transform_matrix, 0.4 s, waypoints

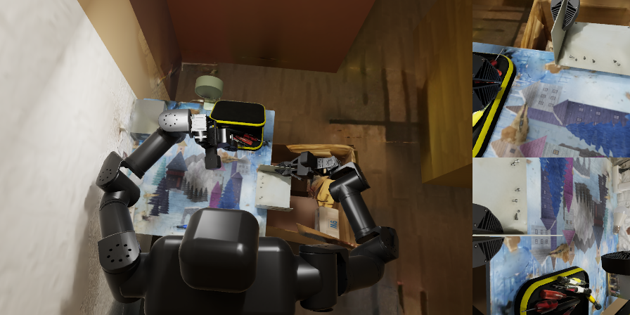R 394 -199 62, 7 81 -58, 100 -9 -1, 3. L 461 -16 129, 4 -47 -88, -7 88 -47, 0. Camera 39 -34 1357, 30 1 -96, 2 -100 0
right matrix: 0.064 0.996 0.069 0.394 0.576 -0.093 0.812 -0.199 0.815 -0.013 -0.579 0.062; gripper: 0.003
left matrix: -0.997 -0.067 0.044 0.461 -0.080 0.881 -0.466 -0.016 -0.008 -0.468 -0.883 0.129; gripper: 0.000

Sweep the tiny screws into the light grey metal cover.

right matrix: 0.066 0.995 0.068 0.390 0.615 -0.094 0.783 -0.133 0.786 -0.010 -0.618 0.057; gripper: 0.000
left matrix: -0.997 -0.067 0.045 0.461 -0.080 0.881 -0.466 -0.016 -0.008 -0.468 -0.884 0.129
